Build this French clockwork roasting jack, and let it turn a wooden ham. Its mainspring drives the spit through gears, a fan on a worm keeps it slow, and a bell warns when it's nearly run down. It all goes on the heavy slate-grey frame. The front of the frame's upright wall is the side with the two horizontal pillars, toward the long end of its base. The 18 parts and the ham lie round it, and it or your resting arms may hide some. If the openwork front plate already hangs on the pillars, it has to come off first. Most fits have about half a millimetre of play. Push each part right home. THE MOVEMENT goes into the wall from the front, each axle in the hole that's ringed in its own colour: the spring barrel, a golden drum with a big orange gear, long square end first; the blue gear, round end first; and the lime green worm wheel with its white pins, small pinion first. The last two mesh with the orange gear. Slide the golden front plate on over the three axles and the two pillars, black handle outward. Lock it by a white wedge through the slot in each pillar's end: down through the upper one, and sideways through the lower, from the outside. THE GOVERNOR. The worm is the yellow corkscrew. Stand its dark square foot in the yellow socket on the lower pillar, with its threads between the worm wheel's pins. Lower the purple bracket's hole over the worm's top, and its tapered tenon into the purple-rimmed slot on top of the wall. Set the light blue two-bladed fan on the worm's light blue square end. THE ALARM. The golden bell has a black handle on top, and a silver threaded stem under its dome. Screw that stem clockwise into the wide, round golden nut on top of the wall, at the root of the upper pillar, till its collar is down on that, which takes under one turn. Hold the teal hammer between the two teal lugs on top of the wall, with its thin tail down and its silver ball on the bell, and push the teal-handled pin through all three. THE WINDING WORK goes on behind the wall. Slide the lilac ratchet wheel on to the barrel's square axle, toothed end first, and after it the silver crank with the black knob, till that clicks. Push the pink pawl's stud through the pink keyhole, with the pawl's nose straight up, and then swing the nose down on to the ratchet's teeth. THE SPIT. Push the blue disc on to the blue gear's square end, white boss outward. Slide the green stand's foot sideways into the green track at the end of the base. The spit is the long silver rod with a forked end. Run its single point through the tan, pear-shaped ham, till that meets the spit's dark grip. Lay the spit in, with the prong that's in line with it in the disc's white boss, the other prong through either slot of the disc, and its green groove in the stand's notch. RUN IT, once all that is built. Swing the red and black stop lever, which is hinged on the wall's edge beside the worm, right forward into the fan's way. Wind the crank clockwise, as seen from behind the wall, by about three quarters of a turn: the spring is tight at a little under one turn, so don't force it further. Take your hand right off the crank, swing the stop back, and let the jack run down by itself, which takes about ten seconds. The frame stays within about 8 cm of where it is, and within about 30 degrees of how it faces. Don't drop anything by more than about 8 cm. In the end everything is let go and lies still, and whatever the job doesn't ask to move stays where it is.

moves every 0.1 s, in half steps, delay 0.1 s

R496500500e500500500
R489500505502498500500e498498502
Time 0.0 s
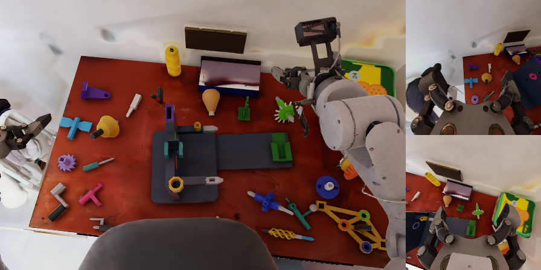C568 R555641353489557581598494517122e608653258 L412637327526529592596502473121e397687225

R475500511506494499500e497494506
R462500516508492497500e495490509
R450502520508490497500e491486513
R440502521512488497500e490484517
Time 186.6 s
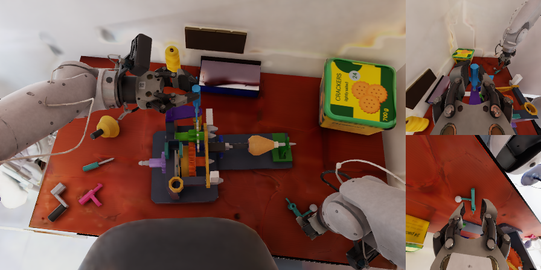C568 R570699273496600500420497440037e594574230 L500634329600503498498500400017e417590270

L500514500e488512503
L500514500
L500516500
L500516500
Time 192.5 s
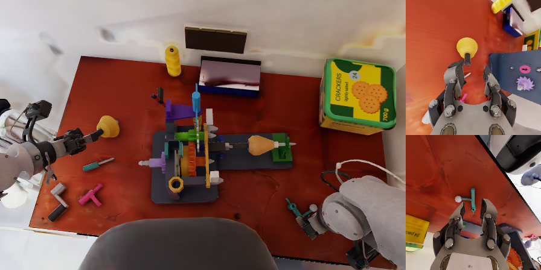C568 R570699273496600500420497440037e594574230 L429686328551566555581442495039e398579248

L490504505494494503500
L492502505
L493500507496496500500
L492504505494494501500
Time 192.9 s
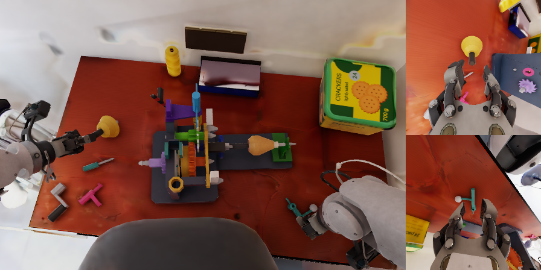C568 R570699273496600500420497440037e594574230 L427687328549570553582443500039e399579249

L493502507496494500500
L497498506
L499496506
L501496506
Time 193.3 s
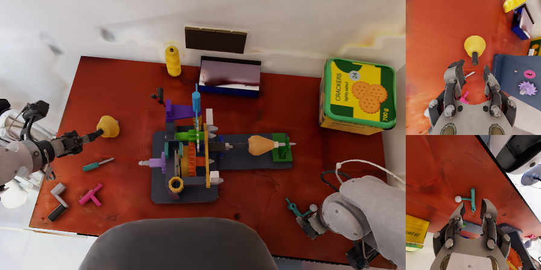C568 R570699273496600500420497440037e594574230 L426688328547571552582443504039e399579249

L501496506
L500498504
hold
hold
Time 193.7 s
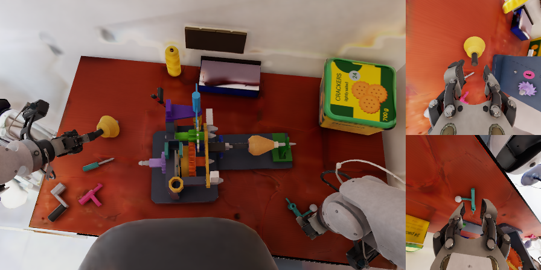C568 R570699273496600500420497440037e594574230 L426688329547571552582443504039e399579249

hold
L507510509
L514522517
L511518511
L509516509
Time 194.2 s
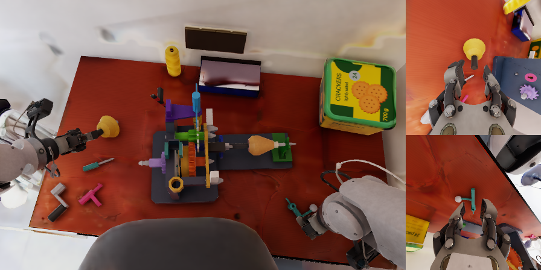C568 R570699273496600500420497440037e594574230 L428690331547571553582443504040e399581252

L509514513
L511516511
L509514509
L505510506
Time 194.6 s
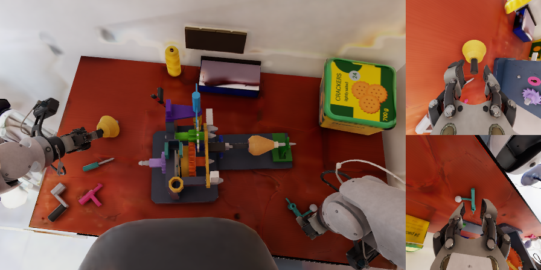C568 R570699273496600500420497440037e594574230 L430693333547571553582443504040e400583255

L505508506500500500496
L505508508
L505508508
L505508506
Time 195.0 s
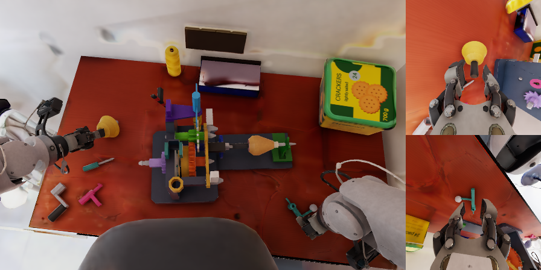C568 R570699273496600500420497440037e594574230 L431695334547571553582443504037e400584256

L502506504500500500464
L502502502500500500464
L500500502500500500477
L500500502500500500483
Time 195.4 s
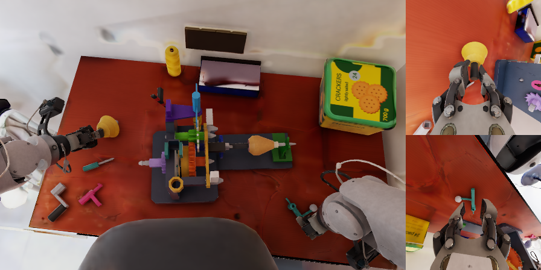C568 R570699273496600500420497440037e594574230 L431696335547571553582443504018e401585257

L500500500500500500483
L500500500500500500483
hold
L500480500
L500462500
L504442500504506502490
L510434495508512501490
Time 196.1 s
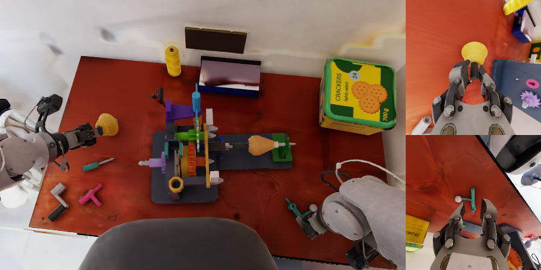C568 R570699273496600500420497440037e594574230 L432691335547571552582443504018e401583255

L517430488512524503490
L520434484517532504490e487478459
L522436483519534506490e484482460
L523436485519534504490
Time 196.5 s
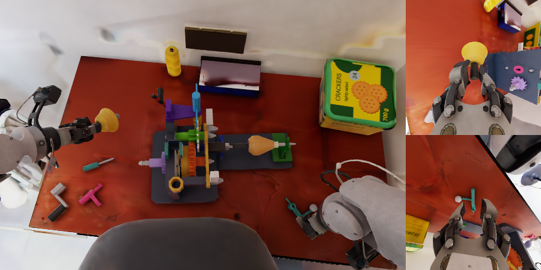C568 R570699273496600500420497440037e594574230 L436677331556567548582446480018e400576247

L525436485519536504490
L521438486519534506490
L521436486519534506490
L521436486519534504490e468504461
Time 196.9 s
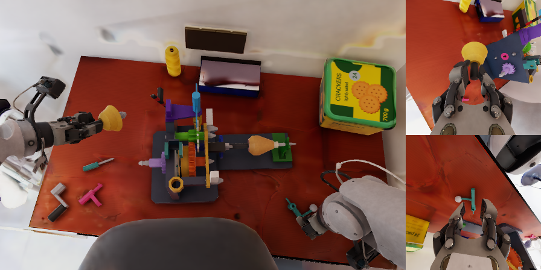C568 R570699273496600500420497440037e594574230 L441666327565564542576452456018e398574241

L523440485521534504490e455512461
L527438487522534502490
L529446487523532504490
L527452487523532504490e461522476
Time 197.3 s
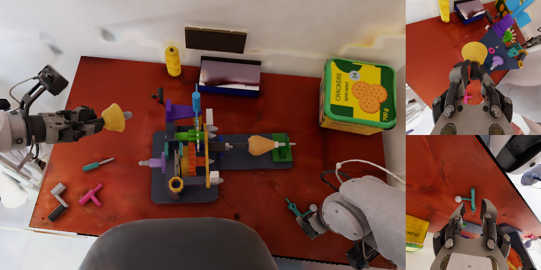C568 R570699273496600500420497440037e594574230 L446655322572561533563462432018e393575235

L529458485525532503490e451534477
L529460487526530501490
L533468484526530501490
L533474484526530503490
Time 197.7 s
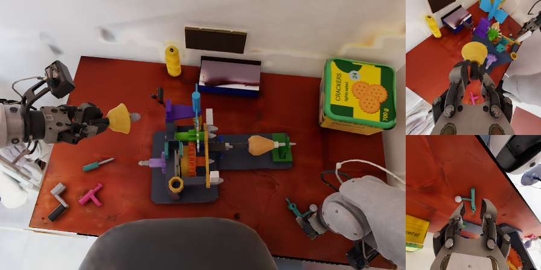C568 R570699273496600500420497440037e594574230 L451648318577559527547478414018e386580232

L534480482528530503490e459546494
L534486480528528501490e455554497
L534486480526528499490
L536486482526528501490
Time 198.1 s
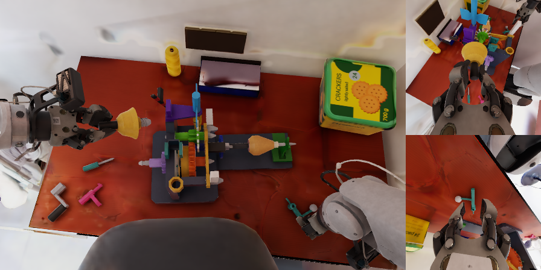C568 R570699273496600500420497440037e594574230 L458645314580556521525499403018e379588231

L536486482528530503490
L534486480528530503490
L534488480526528501490
L534488480526528501490
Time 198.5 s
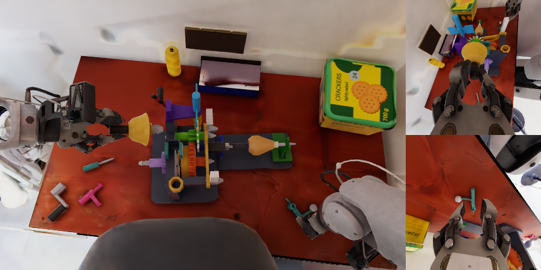C568 R570698273496600500420497440037e594574230 L463643310582554516507518402018e377593233

L532490480525530503490
L530492481525530505490
L526494483525530505490
L526494483525530507490
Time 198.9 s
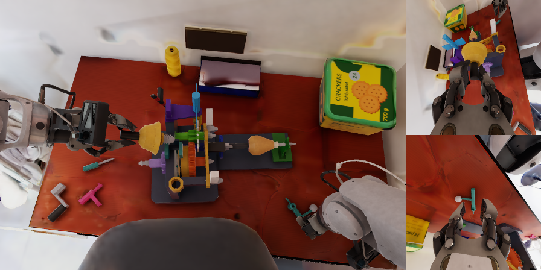C568 R570698273496600500420497440037e594574230 L469642306583555508486536408018e376595236

L524496483523530508490
L522496483521532510490
L521500486519532512490e525476523
L521500486519530512490e530470521
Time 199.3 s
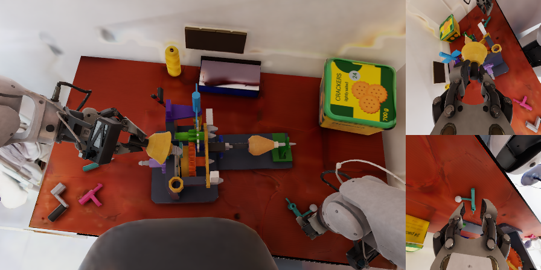C568 R570698273496600500420497440037e594574230 L473642302580559499463548421018e379595240

L517502486521530512490
L515502486521532512490
L519502486520532514490
L519502486520532514490e540464514
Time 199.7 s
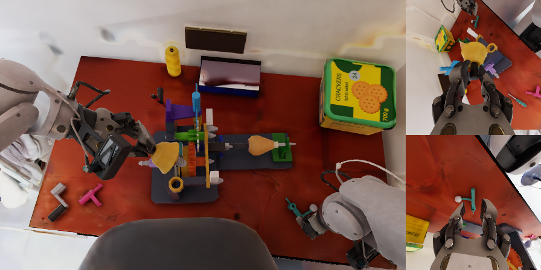C568 R570698273496600500420497440037e594574230 L475643300574567490442555439018e384590244

L518500484520530514490e541460510
L513502487522530516490
L513502487522530516490
L515500486520528518490
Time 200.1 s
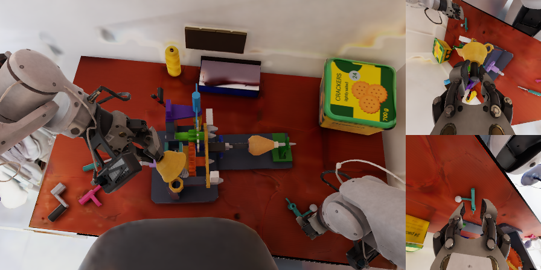C568 R570698273496600500420497440037e594574230 L478644297562577485424555466018e392583247

L515496486522526518490
L513496489522524520490
L513496487522524522490
L513496487523522524490
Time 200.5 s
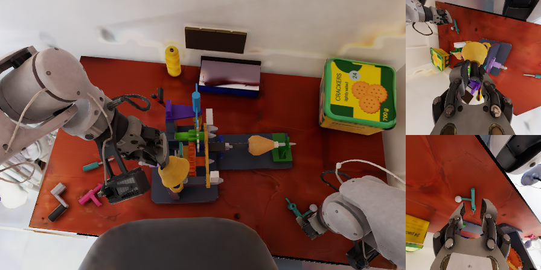C568 R570698273496600500420497440037e594574230 L480643295550586487414548485018e398578247

L511494487523520524490
L511494487523520526490
L509494487523518528490
L509494487525518527490
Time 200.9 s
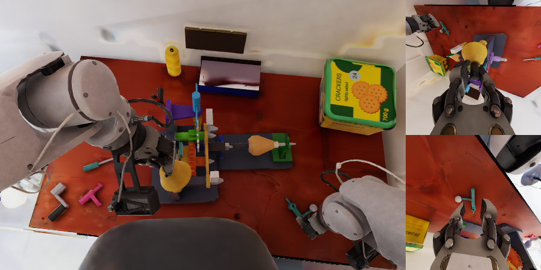C568 R570698273496600500420497440037e594574230 L482642293533594496406533505018e406572245

L509494489525518527490
L509494489525518527490
L509494489525516525490
L507494489523516526490e550468460
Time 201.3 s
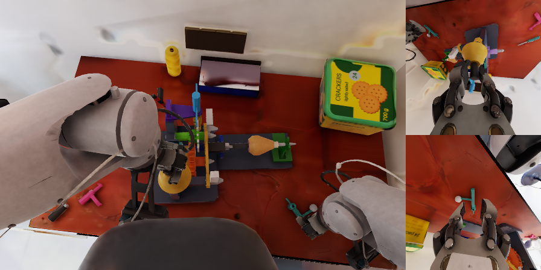C568 R570698273496600500420497440037e594574230 L483641292514598510403512520018e415566240

L505494493514510517490e539478470
L500502498507504507490
L496510500504502504490
L498514500
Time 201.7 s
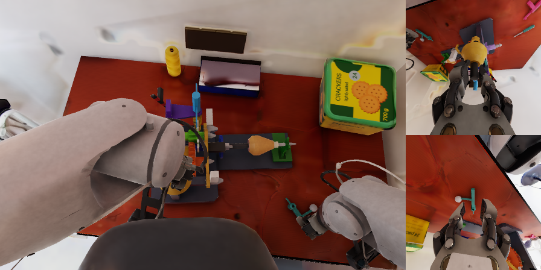C568 R570698273496600500420497440037e594574230 L484641291506598518404501527018e421562236

L500512500502502504490
L500510500e513494493
L500506500e511496493
L496502500
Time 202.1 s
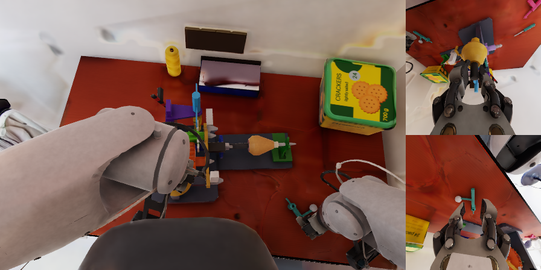C568 R570698273496600500420497440037e594574230 L485643291505598519404499529018e422562236

hold
hold
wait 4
L500504502
L500510502
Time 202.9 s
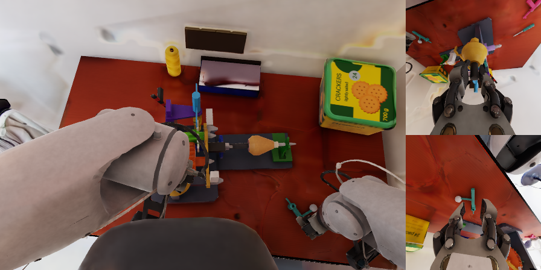C568 R570698273496600500420497440037e594574230 L484643291504598519404499528018e422561235

L500514500
L500516500
L500510500
L500510498
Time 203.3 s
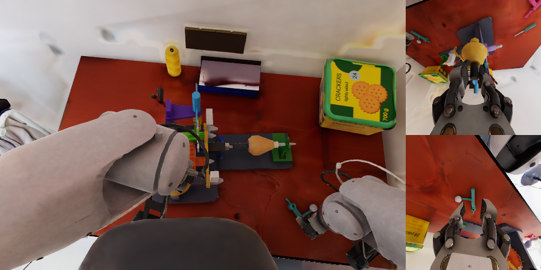C568 R570698273496600500420497440037e594574230 L484645291505598520404499528018e422562236

L500514500
L500512500
L500512498
L498514498
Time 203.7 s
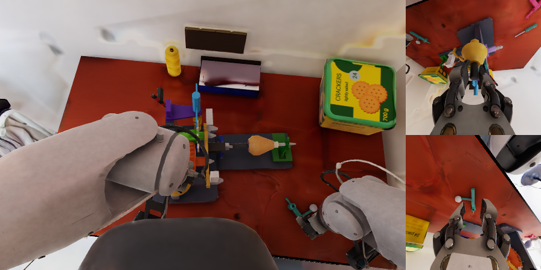C568 R570698273496600500420497440037e594574230 L484646291505598520404499528018e422562237

L498514496
L500500500500500500490
hold
hold
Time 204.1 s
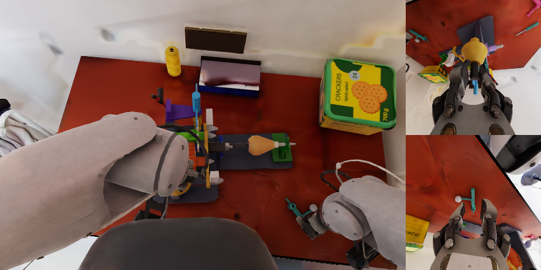C568 R570698273496600500420497440037e594574230 L484646292505598521404499528018e422562236

hold
L500500496502496500490
L497498494506490499490
L500498496506494499490
L502496498
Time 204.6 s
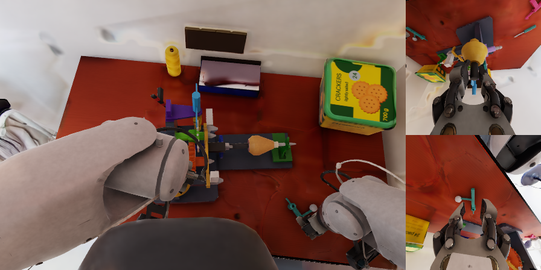C568 R570698273496600500420497440037e594574230 L484647291504597523403499524018e422562236

Le512492485
L500500500e514492482
L496502502
L498504500
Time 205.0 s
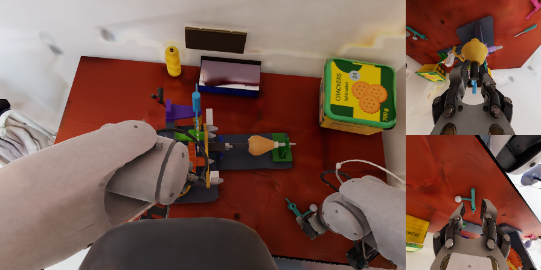C568 R570698273496600500420497440037e594574230 L484647291505597523403499524018e423561233

L500504500
L500504500
L500506500
L500506500e509496493
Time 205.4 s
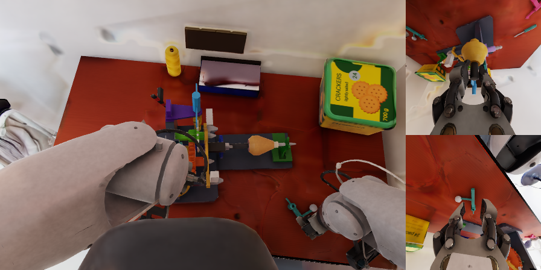C568 R570698273496600500420497440037e594574230 L484647291505597524403499524018e423561233

L500508500e509496493
L498506500
L498506498
L500508498
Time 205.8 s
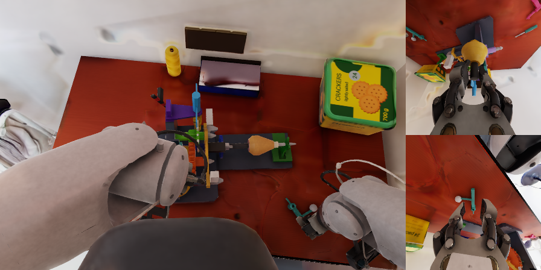C568 R570698273496600500420497440037e594574230 L484649291505597523403499525018e424560233

L500508500
L500508500
L500508500
L498506498
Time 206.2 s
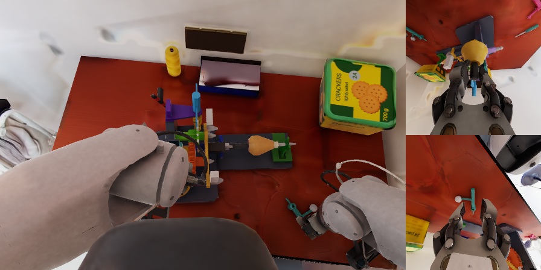C568 R570698273496600500420497440037e594574230 L484649291505597524403499524018e424560233

L498506496
L498506496
L498506496
L498506496
L498506496
L498506496
L498506496498504500490
L500506496498510500490
L500506496500522500490
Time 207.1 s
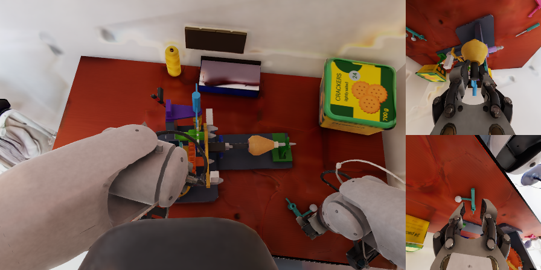C568 R570698273496600500420497440037e594574230 L484649291506597524404499527018e424560233

L500506496500532500490
L500506496500536500490
L498506496500538498490
L498506496500538498490
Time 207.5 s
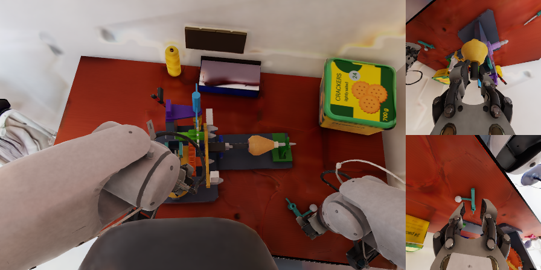C568 R570698273496600500420497440037e594574230 L485649292512597523413499549018e420561234

L498506496500536498490
L500506496500536500490
L500506498500538500490
L500506498500538500490e475518525
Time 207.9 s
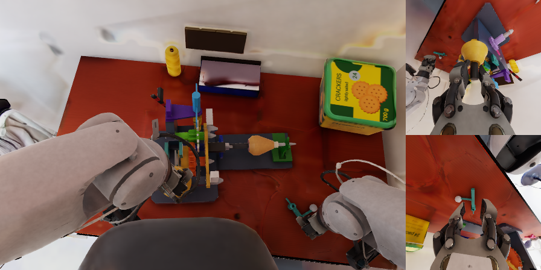C568 R570698273496600500420497440037e594574230 L485649293519596520430499572018e416563236

L498506498498538500490e475520527
L500506498498538500490
L498506498498536500490
L498506498498538500490
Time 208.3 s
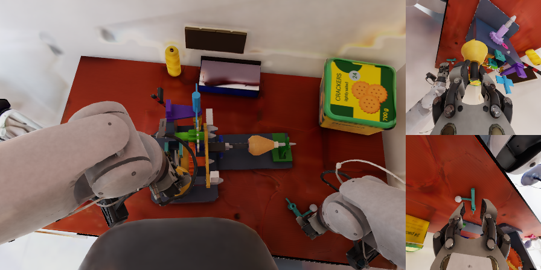C568 R570698273496600500420497440037e594574230 L486649293524596514454499589018e412566240

L500506498498538500490
L500506498500536500490
L498506498500536500490
L498506498498538500490
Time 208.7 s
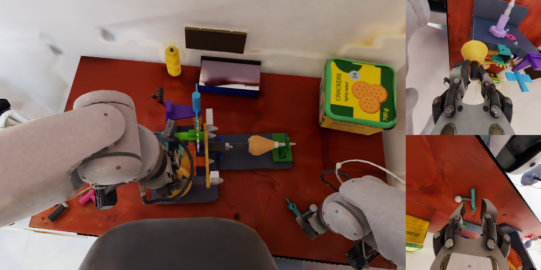C568 R570698273496600500420497440037e594574230 L487650293527596506481499598018e409569244

L500506498498538500490e489524531
L500506498498538502490e490526533
L500506498498538500490
L500504498498532500490
